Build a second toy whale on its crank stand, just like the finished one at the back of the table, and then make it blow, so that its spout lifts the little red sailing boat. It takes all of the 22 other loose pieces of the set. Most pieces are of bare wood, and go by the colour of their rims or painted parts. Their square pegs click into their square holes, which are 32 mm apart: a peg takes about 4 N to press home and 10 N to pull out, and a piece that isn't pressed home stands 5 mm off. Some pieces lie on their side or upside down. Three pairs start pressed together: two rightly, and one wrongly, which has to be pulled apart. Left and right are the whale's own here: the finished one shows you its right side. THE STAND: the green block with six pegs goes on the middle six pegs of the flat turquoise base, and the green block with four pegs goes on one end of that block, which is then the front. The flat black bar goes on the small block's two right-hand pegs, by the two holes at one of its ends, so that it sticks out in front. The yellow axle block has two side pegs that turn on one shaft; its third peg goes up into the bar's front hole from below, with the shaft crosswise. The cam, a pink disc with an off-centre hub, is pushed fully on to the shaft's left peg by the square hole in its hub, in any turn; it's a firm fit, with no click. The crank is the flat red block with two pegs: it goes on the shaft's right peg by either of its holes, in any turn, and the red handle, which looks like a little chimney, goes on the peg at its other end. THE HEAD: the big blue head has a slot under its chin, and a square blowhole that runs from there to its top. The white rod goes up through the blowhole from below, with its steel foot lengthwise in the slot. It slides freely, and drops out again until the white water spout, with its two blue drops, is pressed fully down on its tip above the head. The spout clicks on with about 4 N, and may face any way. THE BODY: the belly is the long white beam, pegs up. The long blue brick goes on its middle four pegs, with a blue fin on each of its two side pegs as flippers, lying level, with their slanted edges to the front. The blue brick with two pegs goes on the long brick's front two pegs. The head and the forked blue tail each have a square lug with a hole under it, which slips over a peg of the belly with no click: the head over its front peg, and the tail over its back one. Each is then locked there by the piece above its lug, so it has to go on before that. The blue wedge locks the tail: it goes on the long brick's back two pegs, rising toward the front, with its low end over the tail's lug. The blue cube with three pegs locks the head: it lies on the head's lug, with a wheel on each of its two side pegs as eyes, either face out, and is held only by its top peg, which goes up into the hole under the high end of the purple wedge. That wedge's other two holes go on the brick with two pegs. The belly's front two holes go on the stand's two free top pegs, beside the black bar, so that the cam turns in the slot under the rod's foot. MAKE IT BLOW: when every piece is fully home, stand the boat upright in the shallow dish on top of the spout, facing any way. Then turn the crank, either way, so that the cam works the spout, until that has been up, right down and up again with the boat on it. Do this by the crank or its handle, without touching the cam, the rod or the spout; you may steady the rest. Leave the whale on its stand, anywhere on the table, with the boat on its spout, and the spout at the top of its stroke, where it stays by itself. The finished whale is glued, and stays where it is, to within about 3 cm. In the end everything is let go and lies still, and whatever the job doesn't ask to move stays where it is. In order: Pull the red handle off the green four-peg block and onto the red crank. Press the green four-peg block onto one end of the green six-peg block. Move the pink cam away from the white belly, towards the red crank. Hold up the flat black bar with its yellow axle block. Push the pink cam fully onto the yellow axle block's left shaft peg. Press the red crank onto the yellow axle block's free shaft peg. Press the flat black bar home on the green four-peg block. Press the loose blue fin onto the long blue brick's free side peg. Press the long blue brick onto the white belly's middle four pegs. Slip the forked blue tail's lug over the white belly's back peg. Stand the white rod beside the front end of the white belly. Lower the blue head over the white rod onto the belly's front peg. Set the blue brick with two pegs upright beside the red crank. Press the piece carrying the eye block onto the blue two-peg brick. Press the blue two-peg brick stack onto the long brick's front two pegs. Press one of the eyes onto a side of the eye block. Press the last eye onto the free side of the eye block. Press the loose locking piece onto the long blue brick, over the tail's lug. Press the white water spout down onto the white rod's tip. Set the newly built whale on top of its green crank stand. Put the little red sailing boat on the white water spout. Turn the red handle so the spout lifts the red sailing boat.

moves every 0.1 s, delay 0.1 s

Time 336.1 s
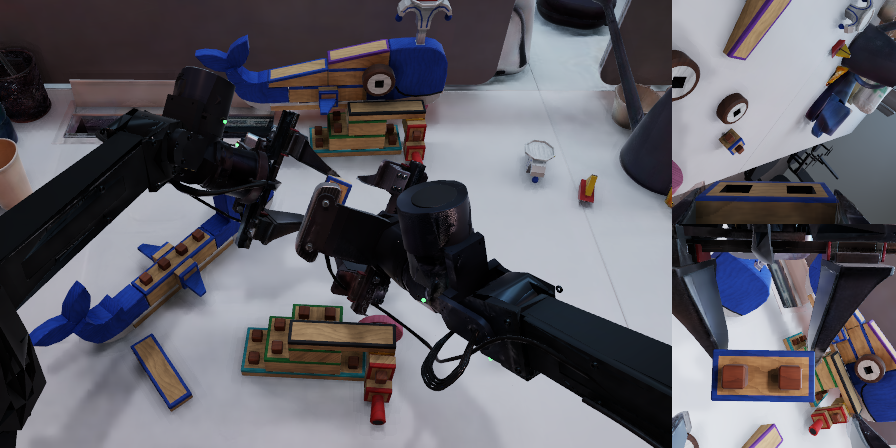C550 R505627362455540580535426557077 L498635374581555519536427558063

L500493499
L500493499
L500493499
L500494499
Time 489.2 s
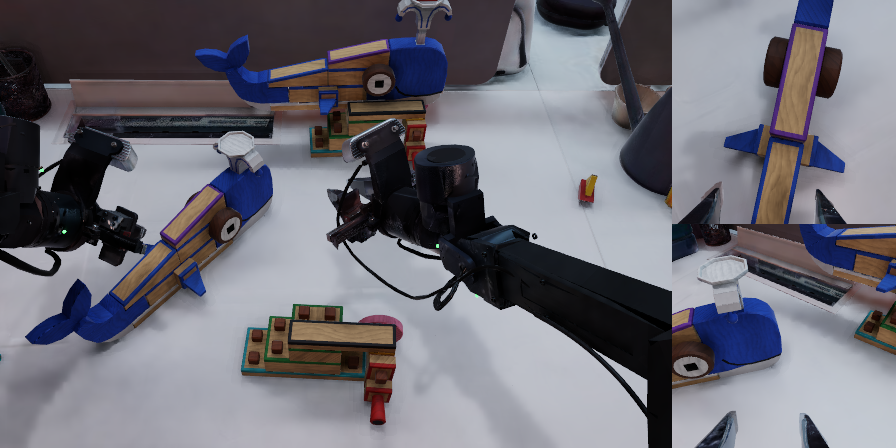C550 R504637378438539569576507565030 L438638366531575559589499454045

R536506482492508496500 L525504526504512498500
R526503489495506498500 L518502517503509498500
R524505488494506497500 L511506510503507499500
R529508484493506497500 L508511508503507499500
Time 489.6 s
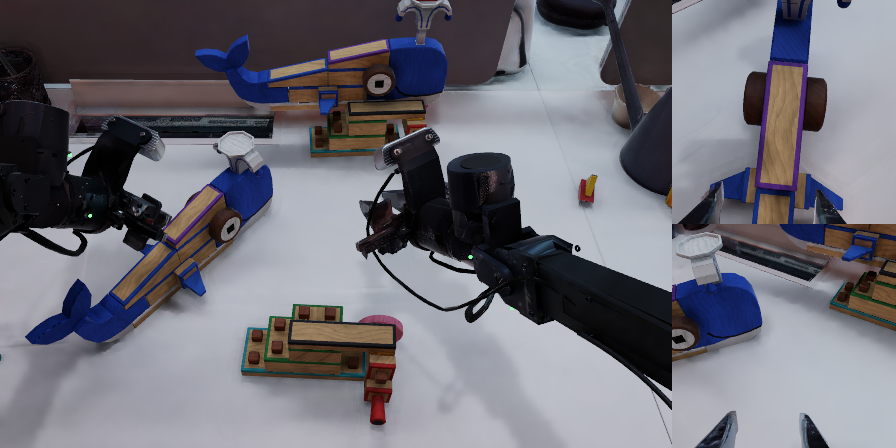C550 R514637373445545570581508558030 L444640373538573557583500445045

R537506481492508496500 L509517508503508499500
R526505488494506497500 L507513505501506499500
R524507487494506497500 L506507505501504499500
R528508483493506497500 L507505507
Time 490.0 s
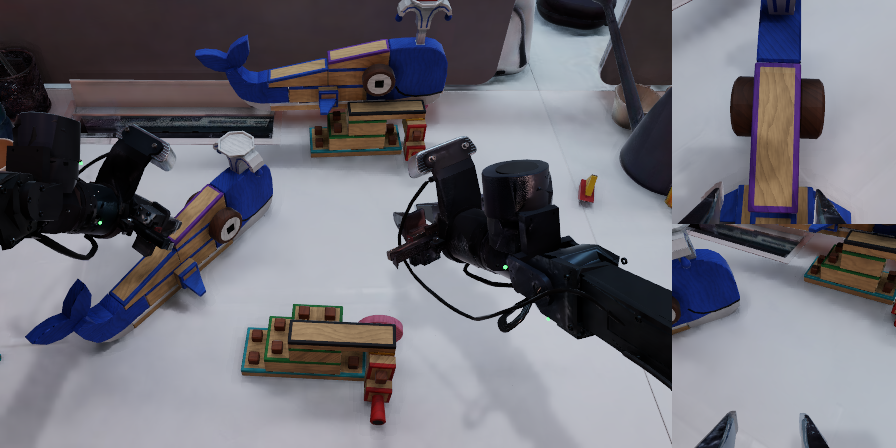C550 R524637368451551571585508552030 L446646375542572555580500440045

R537507481492508496500 L508506509
R525505487494506497500 L507504506
R524507486493506497500 L504500503
R529508482492506497500 L502498502
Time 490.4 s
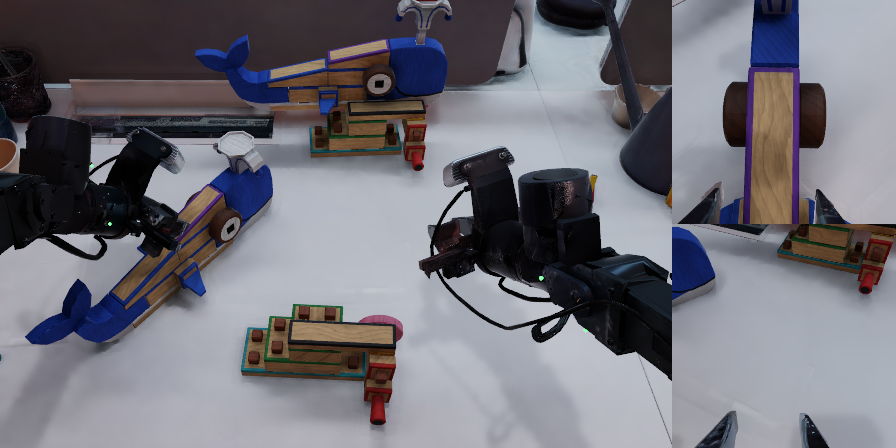C550 R534637362459557571589508545030 L447648377543572555579500439045

R537507480491508496500 L502498502
R526507486494506497500 L502498502
R524509485493505497500 L502498501
R529509482492506496500 L502499500
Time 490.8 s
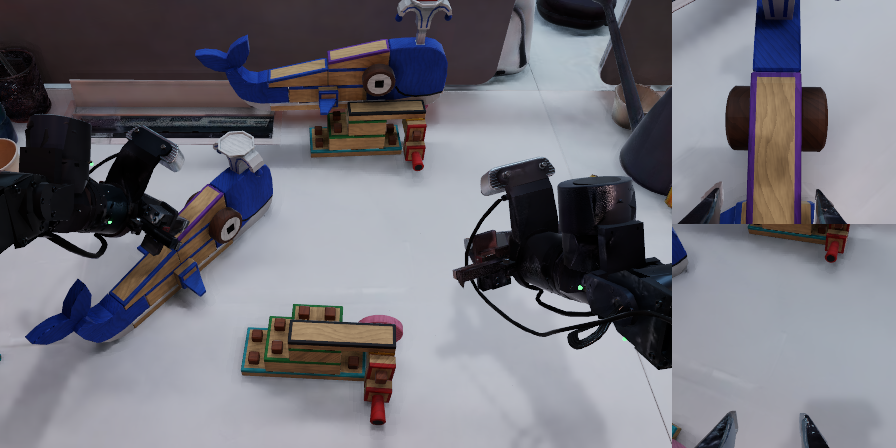C550 R545637357466563570593509537030 L447648377543571556579500439045

R536507480492507496500
R524507485494505497500
R524508485493505497500
R529508482492505496500
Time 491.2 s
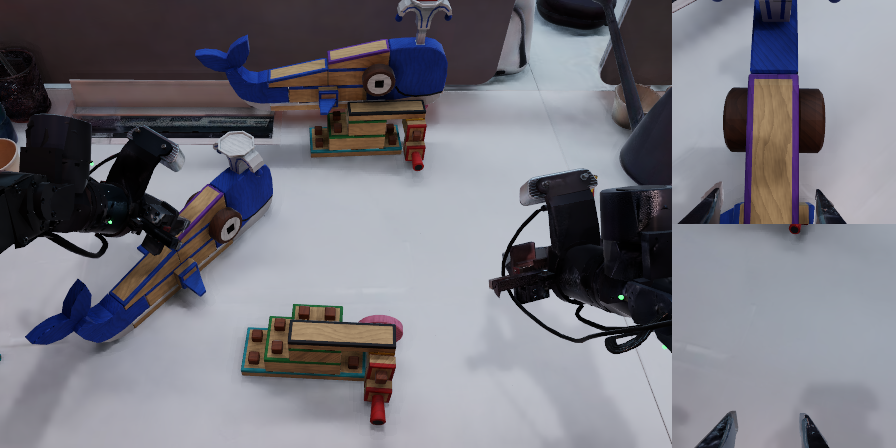C550 R555636352473568569595507529030 L448648377543571555579500438045

R536507479491507495500
R524507484493504497500
R523508483493504497500
R528507482493505497500
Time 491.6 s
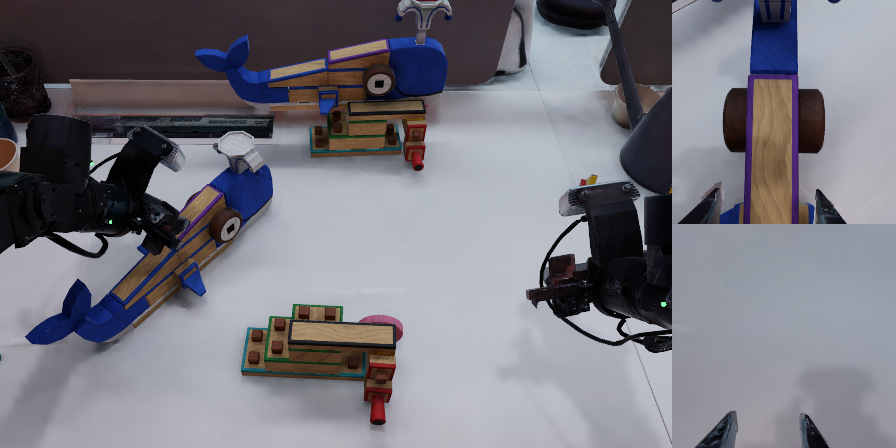C550 R566636346481573566597505522030 L448648377544571555579500438045

R531506480492506497500
R520507485493504498500
R516506487494503498500
R516504489495503498500
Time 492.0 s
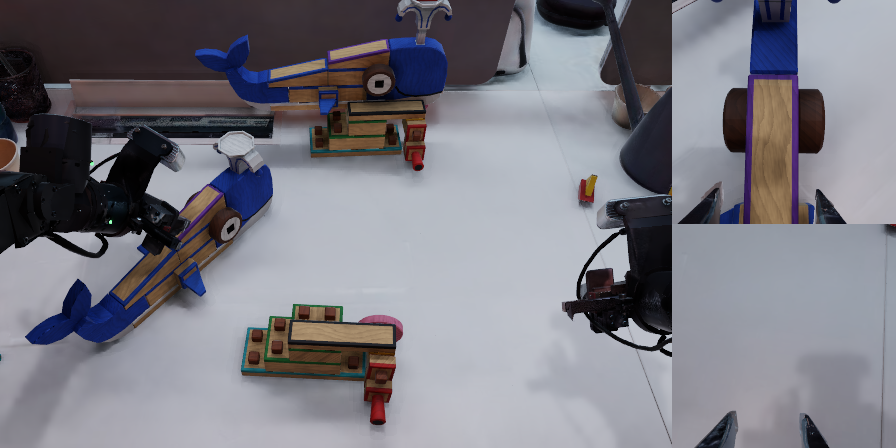C550 R575637341488578562599504515030 L448648377544571555579500438045

R517503490496503498500
R513504491496502498500
R509504494497501499500
R507503495497501499500
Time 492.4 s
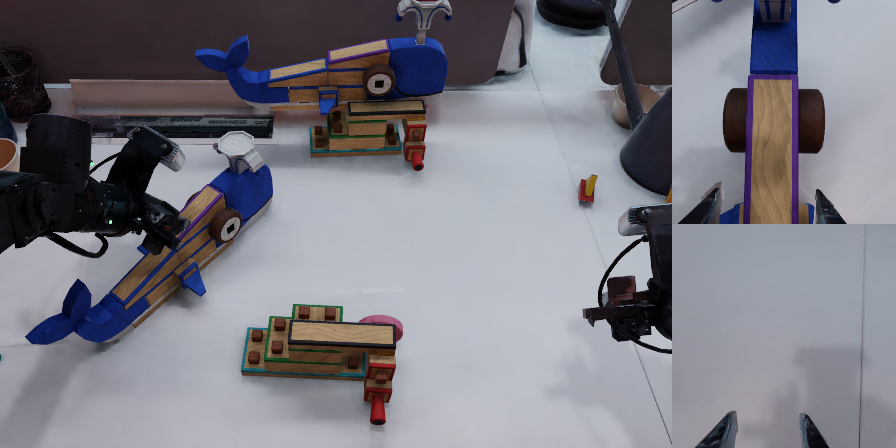C550 R580637338491579560599502512030 L448648377544571555579500438045

R507503495497501499500
R507503494497501499500
R508503494497502499500
R508503494497502499500
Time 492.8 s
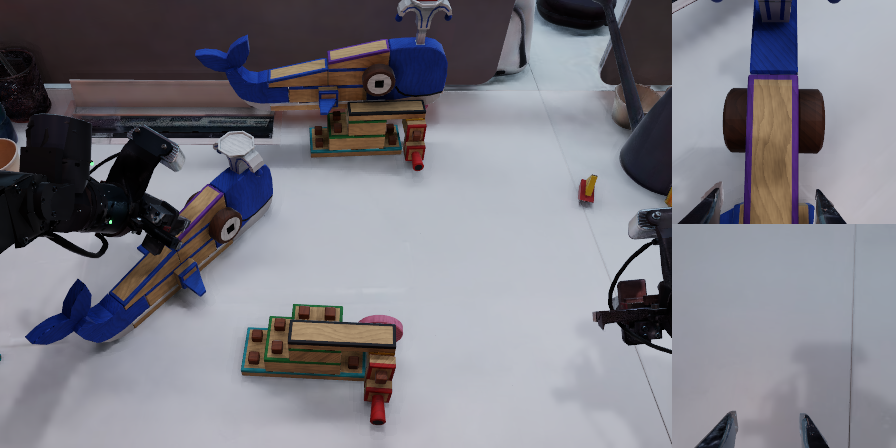C550 R583637337493580559599501510030 L448648377544571555579500438045

R506503495497501499500
R504503497
R502503498
R501504498
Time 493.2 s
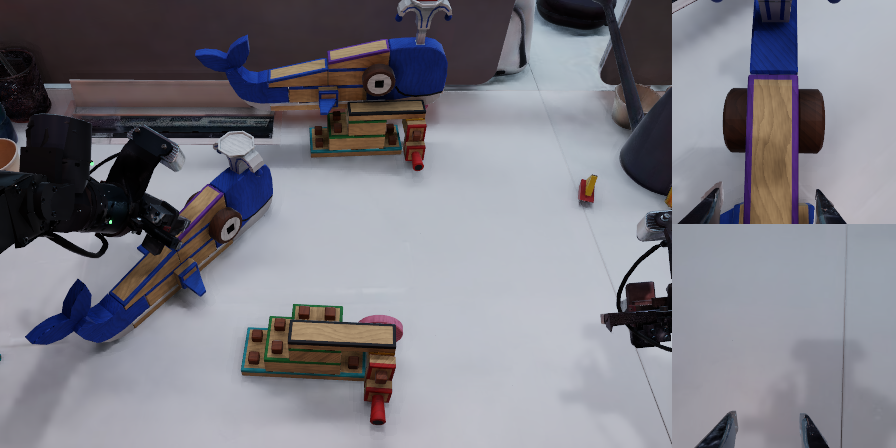C550 R584637336494581559600500510030 L448648377544571555579500438045

R501504498
R500504498
R500504499
R500503499
R501502499
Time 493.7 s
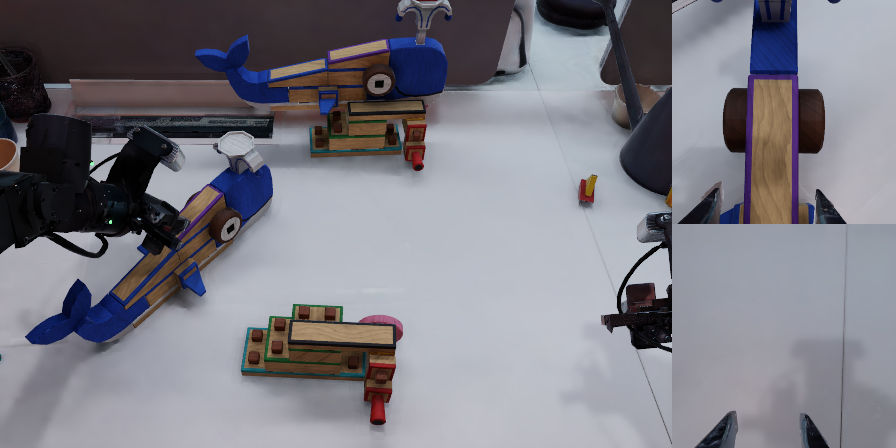C550 R584637336494581558600501510030 L448648377544571555579500438045

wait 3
L504506505
L507511509
L508512509
L505509508
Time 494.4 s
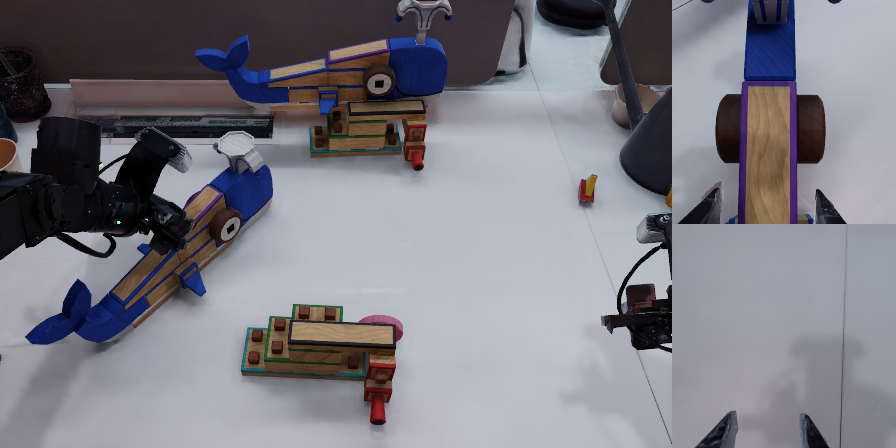C550 R585637336494582558600500510030 L450651379545571554578499437045

L502506508
L501506507
L502505505
L502505505
